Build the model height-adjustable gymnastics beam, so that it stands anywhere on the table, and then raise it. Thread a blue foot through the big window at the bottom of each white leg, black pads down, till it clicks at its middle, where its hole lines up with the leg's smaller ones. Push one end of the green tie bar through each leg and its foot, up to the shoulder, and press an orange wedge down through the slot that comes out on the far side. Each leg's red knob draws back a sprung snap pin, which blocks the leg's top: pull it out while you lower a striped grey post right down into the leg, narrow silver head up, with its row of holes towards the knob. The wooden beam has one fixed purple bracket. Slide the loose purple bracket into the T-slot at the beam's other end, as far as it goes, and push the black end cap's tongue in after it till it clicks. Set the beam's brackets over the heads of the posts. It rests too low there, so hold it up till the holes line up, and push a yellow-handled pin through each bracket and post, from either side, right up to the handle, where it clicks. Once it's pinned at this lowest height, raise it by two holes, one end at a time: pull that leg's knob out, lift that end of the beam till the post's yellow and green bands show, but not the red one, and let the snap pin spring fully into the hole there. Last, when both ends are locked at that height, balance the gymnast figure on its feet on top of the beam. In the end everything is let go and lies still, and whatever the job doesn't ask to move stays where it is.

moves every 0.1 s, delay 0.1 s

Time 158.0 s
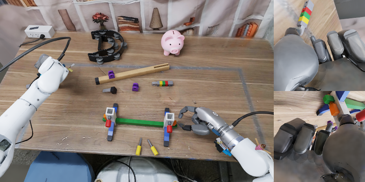C557 R540672325429569512487504401021e595626198 L384683385432571481473500596032e402616275

L492509498
L484518495
L484518492
L489511494
L493506498
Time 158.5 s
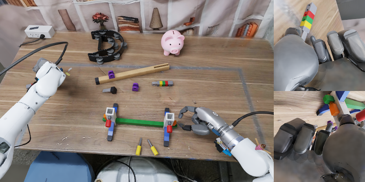C557 R540672325429569512487504401021e595626198 L380688384432571481473500596032e401617274

L493506498
L493506497
L494506498
L494505498
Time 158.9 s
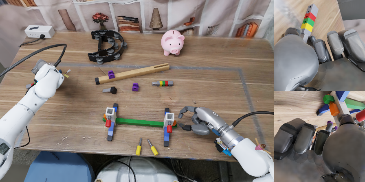C557 R540672325429569512487504401021e595626198 L378690384432571481473500596032e401617273

L496504498
L498503499500499500489
L498502500500499500489
L500500501500499500473
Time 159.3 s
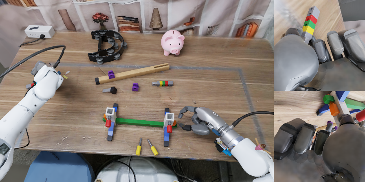C557 R540672325429569512487504401021e595626198 L376692383432571481472500596026e402617273

L500499501500500500478
L500499501500500500485
L500499500500500500485
L500499500500500500485
L500497500
L499496500
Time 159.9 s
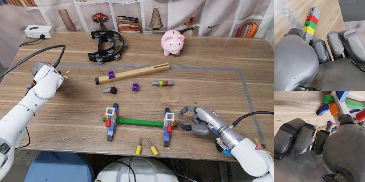C557 R540672325429569512487504401021e595626198 L376692383432571480472500596018e402617273

L500482501
L500468501
L500469503
L501479503
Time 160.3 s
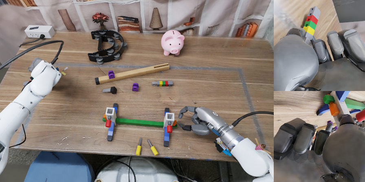C557 R540672325429569512487504401021e595626198 L376684383432571480472500596018e399616273

L501491501
L500497500
hold
hold
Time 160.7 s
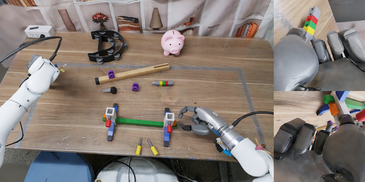C557 R540672325429569512487504401021e595625198 L376681383432571480472500596018e396614272

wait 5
R495479496505497496500 L510487495501502492490
R490458492511493492500 L519475490503503484490
R483454491515491490507 L524465489504503482490
R481463491515491490507 L530466486504503482490
R481474491512492492506 L530472486504503484490
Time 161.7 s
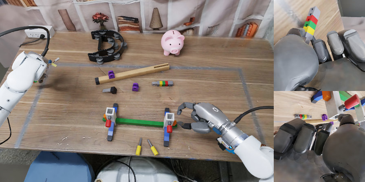C557 R535659322437576516498519402025e598622196 L385672378449585484476504597018e389612265

R483481493511493493500 L527477486503503487490
R484485493510494494500 L525480487502503488490
R484487493509494494500 L526480487502502488490
R484488493509494494500 L526481486503502488490
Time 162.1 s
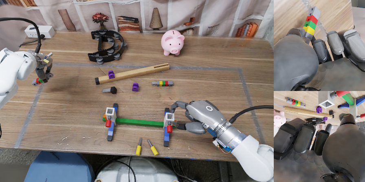C557 R528652319444580522510533406029e599620195 L397663372467594487481506598018e383611258

R483489494509494494500 L527482486503502489490
R488493495506496496500 L517488491502501493490
R487494495506496496505 L518489491501501493490e494496491
R485494495508495495505 L524487487501501490490e493496488
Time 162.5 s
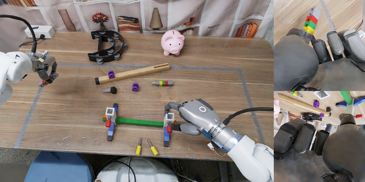C557 R523649318449582527519542411030e600620196 L406657367481598490484507598018e381611252

R482492494509494495500 L528484486503502489490
R487493496506496496500 L519489491502501493490
R487494496506496496500 L519491490502501493490
R485495496508495495500 L526489487502502489490
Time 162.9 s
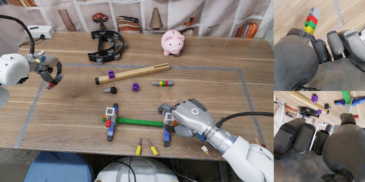C557 R518647316453583532528548417033e601619196 L416652361493599492487507599018e379611248

R481494495509493495500 L530488485502502488490
R486495496506495496500 L519491491501501492490
R487496497506496496500 L521492490502501492490e500503490
R484497496508495495500 L526490487502501490490e501505487
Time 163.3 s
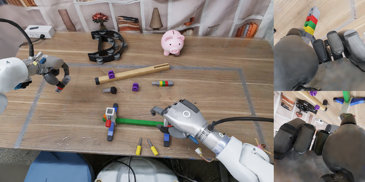C557 R513646314458583537538553424033e601620198 L426648356507600493491507599018e380613243

R481496495509494495500 L530490484502502489490
R486496496507496496500 L520493490502501492490
R485497496507495496500 L521494490501501491490
R482498496508494495500 L527493487502502488490
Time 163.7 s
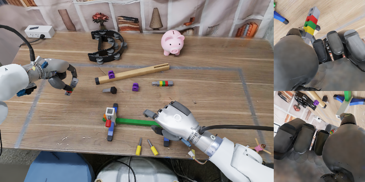C557 R507645313462582543547558433033e601621200 L436645350520598494494507600018e381616238

R480498495509493494500 L531492484502502487490
R486498496506496497500 L518496490501501493490
R485499496506496497500 L518496491502501492490
R481501497509494494500 L526495488502502487490
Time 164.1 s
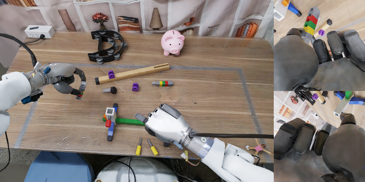C557 R501646312465580549556560443033e601622203 L445642345534594495498506600018e384621233

R479500496509493494500 L528498485501502487490
R476502495510493494500 L527499486502502487490
R473505495512492492500 L531500484503503484490
R478503495508494495500 L522502488502502488490
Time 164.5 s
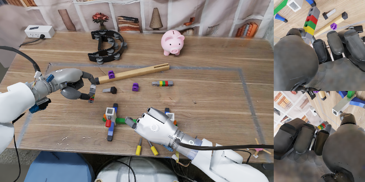C557 R494648311469576557567560457033e600624208 L457641339551586496502503600018e389627226

R475504496509493495500 L518507489501502487490
R470509498513491492500 L522508489502502483490
R467515498512491492500 L517511490500501486490
R471517499510492493500 L509509494500501492490
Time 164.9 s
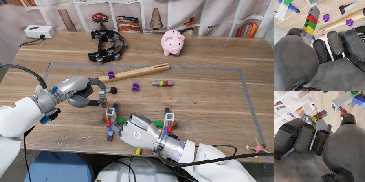C557 R484651311472569566578557474033e597628214 L466642334568573496506500600018e394631218

R476516499508494494500 L505505498500501495490
R486509499504497497500 L503504499
R490508500502497499500 L502502500
R491510504503497498500
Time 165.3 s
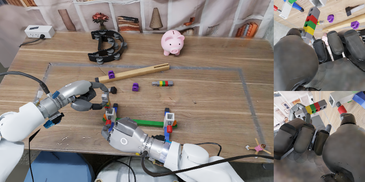C557 R476656311472565571583553485033e593632219 L467644333572569495507500600018e396632216

R491511504502498498500
R492509502502498498500
R493507502
R494506502501499499500
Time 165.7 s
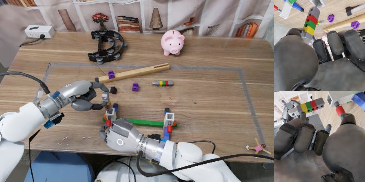C557 R473659312472563572585551488033e591633221 L468644333572569495507500600018e396632216

R494506502502499499500
R495506502
R495505501501499499500
R496503501
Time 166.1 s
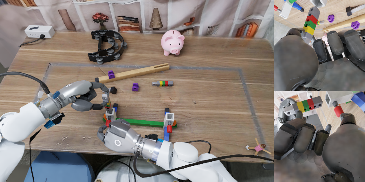C557 R472662313472562573586550490033e590634223 L468644333572569495507500600018e397633216

R498501501
hold
hold
R496507509 L500502500
R493514516 L500504500
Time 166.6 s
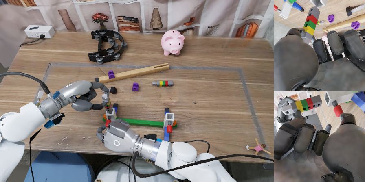C557 R471663314472562573586550491033e589634224 L468644333572569495507500600018e397633216

R493515516 L501505500500500501490
R494512512501500500500 L501506499
R495510510 L501506499
R497507506 L500505499
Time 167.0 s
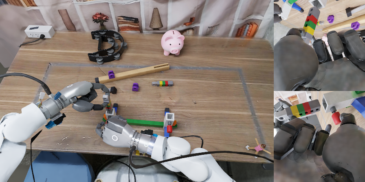C557 R469668319472561574586550492033e585636227 L468646333572569495507499600018e397633216

R497505506 L500503499
R497504506
R498504505
R499502502500500500488
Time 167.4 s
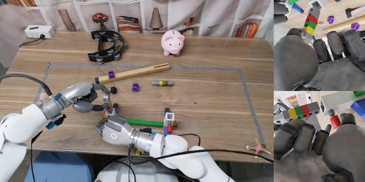C557 R468670321472561574586550492033e584637229 L468647333572569495507500600018e397633216

R499500501500500500488
hold
hold
hold
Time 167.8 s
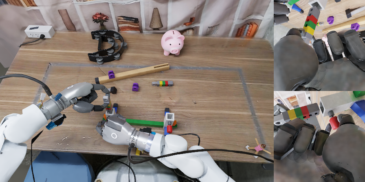C557 R468670322472561574586550492023e583637229 L468647333572569495507500600018e397633216

hold
R499500500500500500478
R499500500500500500478
R499499500500499501484
R500499500500499501484
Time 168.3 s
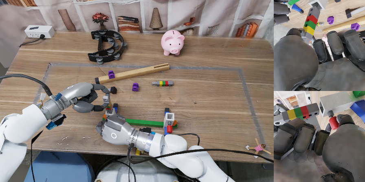C557 R468670322472561574586549492019e583637229 L468647333572570495507500600018e397633216

R500499500500500500484
R500499497
R500499494
R499499492
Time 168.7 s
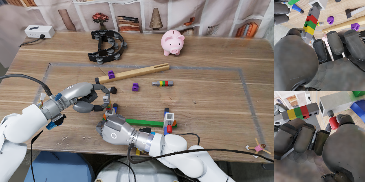C557 R468670321472562574586549492019e583637229 L468647333572570495507500600018e397633216

R499499494
R500499495
R500500496
R500500498
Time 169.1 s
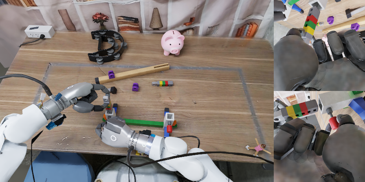C557 R467670320472561574587549492019e584637228 L468647333572570495507500600018e397633216

hold
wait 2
L500501500500499501490
hold
L500501500
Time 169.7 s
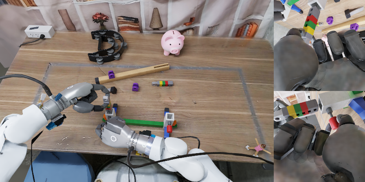C557 R467670319472561574586550492019e584637228 L468647333571570495507500600018e397633216

L499504501
L500507501
L500507500
L500507500
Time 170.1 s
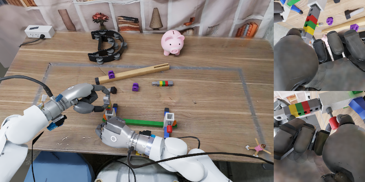C557 R467670319472561574586550492019e584637227 L468649333571570495507500600018e397633215

L499508500
L499507500
R499500499 L499508500
R500500500 L500500500500500500490
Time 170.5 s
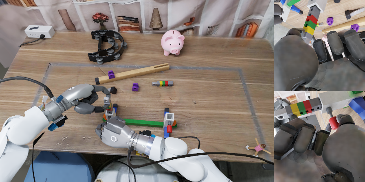C557 R467670319472561574586550492019e584637227 L469649333572569496507498600018e397633215

hold
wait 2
L500497500
L500494500
L500490501
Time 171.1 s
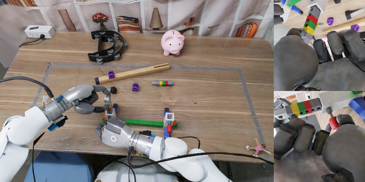C557 R467670319472561574586550492019e584637227 L469649332572569495507499600018e397633215

L499489502
L499493502
L499497501
hold
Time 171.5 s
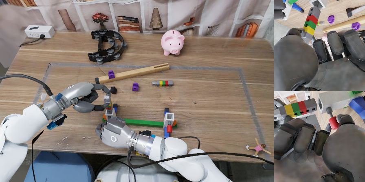C557 R467670319472561574586550492019e584637227 L469646333572569496507499600018e397633216

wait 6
L499501500
L498503500499500499490
L498504500
L498504500
L499502500
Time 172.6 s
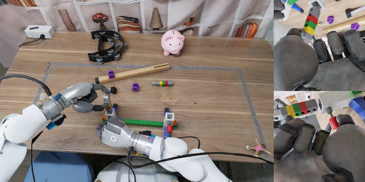C557 R467670319472561574586550492019e584637227 L468647333572569495507500600018e397633216

hold
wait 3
L501501499499499499490
hold
L501501499
